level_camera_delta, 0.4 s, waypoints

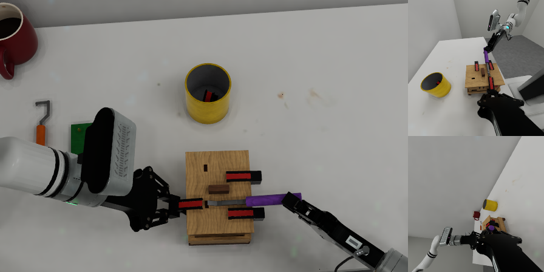R 123 678 187, -76 17 63, 26 96 5, 14. L -49 719 194, 64 77 1, -1 2 -100, 16. Camera 795, 0 92 39, 100 0 0

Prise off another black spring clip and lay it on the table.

R500500500500500500487 L495509499499498484484
